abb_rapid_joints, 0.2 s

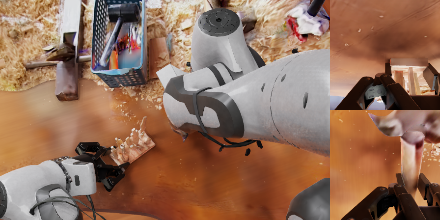R joints 16 1 -6 -145 -4 146 85, 449 -166 107, 0 -4 -100, 95 30 -1, 28. L joints -116 -58 123 -168 0 214 83, 376 68 16, 38 -59 -71, 84 55 -1, 53. Camera 66 -15 958, 42 -5 -91, -12 -99 0
T_ROB_R: MoveAbsJ [15.9,1.1,-6.0,-145.5,-4.3,146.4,84.8], vmax, fine, tool0;
T_ROB_R: g_MoveTo 28.5;
T_ROB_L: MoveAbsJ [-115.7,-58.0,123.4,-168.0,-0.3,214.4,83.5], vmax, fine, tool0;
T_ROB_L: g_MoveTo 53.3;

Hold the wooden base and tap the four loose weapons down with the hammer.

T_ROB_R: MoveAbsJ [14.8,4.7,-6.8,-149.7,-5.0,155.3,82.6], vmax, fine, tool0;
T_ROB_R: g_MoveTo 0.2;
T_ROB_L: g_MoveTo 13.2;
